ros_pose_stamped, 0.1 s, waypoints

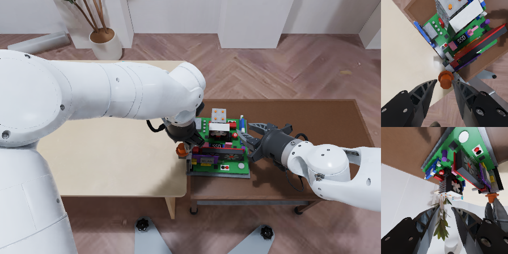R 461 -77 184, 67 52 -52, -65 76 -8, 32. L 424 108 145, 1 -1 -100, -61 -79 0, 38. Camera 85 64 814, 51 3 -86, 5 -100 0
right_pose: {position: {x: 0.4610, y: -0.0768, z: 0.1838}, orientation: {x: -0.320, y: 0.812, z: 0.138, w: 0.469}}
right_gripper: {position: 0.0320}
left_pose: {position: {x: 0.4243, y: 0.1077, z: 0.1452}, orientation: {x: 0.946, y: -0.323, z: 0.005, w: 0.003}}
left_gripper: {position: 0.0380}

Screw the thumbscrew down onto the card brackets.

right_pose: {position: {x: 0.4612, y: -0.0772, z: 0.1833}, orientation: {x: -0.322, y: 0.812, z: 0.139, w: 0.466}}
right_gripper: {position: 0.0322}
left_pose: {position: {x: 0.4228, y: 0.1071, z: 0.1385}, orientation: {x: 0.947, y: -0.321, z: 0.005, w: 0.007}}
left_gripper: {position: 0.0385}
